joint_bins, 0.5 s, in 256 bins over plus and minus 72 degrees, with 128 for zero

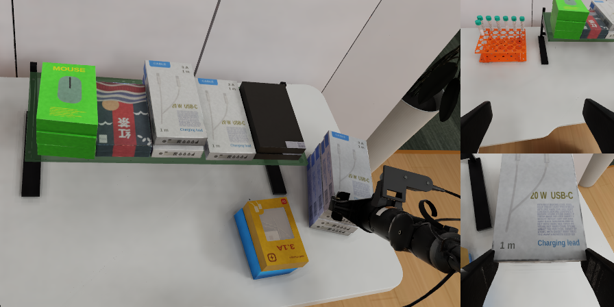R joints -23 67 -16 0 1 -1, 253 -402 124, 63 -21 -75, -33 -94 -1, 88. L joints -6 1 -28 -1 65 -1, 101 293 267, 84 -13 -53, -12 -99 6, 100. Camera -110 200 859, 52 -38 -76, -25 -92 29

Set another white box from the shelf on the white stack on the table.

128 128 128 128 128 128 178 128 128 128 128 128 128 255
